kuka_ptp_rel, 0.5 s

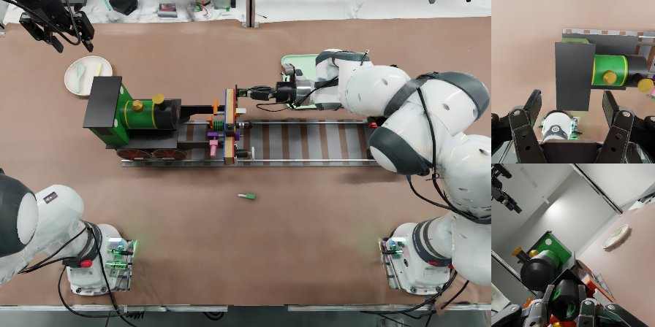R joints 59 42 -29 -112 132 94 -102, 490 37 187, 1 100 0, 72 -1 -69, 28. L joints 44 -30 -42 -114 -19 92 5, 440 454 458, -1 0 -100, 3 -100 0, 70. Camera -92 21 1039, 35 1 -94, 0 -100 -1

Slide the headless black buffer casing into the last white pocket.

R: PTP_REL {A1 0.31, A2 0.08, A3 -0.23, A4 0.06, A5 0.18, A6 -0.02, A7 0.12}
R: GRIP(0.3)
L: GRIP(70.0)
